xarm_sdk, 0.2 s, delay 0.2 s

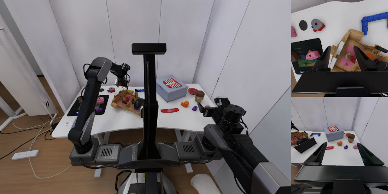R 130 -330 241, 100 1 -9, 1 -100 0, 92. L 492 188 124, 52 9 -85, -9 -98 -16, 68. Camera -367 25 673, 79 -2 -61, -3 -100 0
right.set_servo_cartesian([130.2, -330.4, 241.5, 178.4, -84.8, 2.1])
right.set_gripper_position(850)
left.set_servo_cartesian([492.1, 188.5, 124.5, -169.5, -30.4, -10.6])
left.set_gripper_position(623)

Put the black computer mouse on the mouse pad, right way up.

left.set_servo_cartesian([423.5, 100.6, 146.9, -174.7, -30.0, -22.9])
left.set_gripper_position(630)
